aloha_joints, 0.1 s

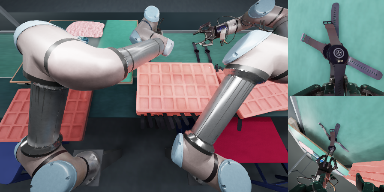R joints 60 -33 41 -45 -39 -185, 750 -351 167, -4 93 -36, -80 -25 -55, 59. L joints 54 -41 65 -126 -79 228, 780 -31 52, 28 5 -96, -95 -13 -28, 17. Camera 120 0 649, 40 0 -91, -1 -100 0
[0.943, -0.720, 1.135, -2.194, -1.380, 3.978, 0.20, 1.043, -0.585, 0.720, -0.779, -0.677, -3.236, 0.68]

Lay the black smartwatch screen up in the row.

[0.943, -0.734, 1.126, -2.178, -1.380, 3.978, 0.00, 1.035, -0.571, 0.721, -0.629, -0.610, -3.274, 0.68]
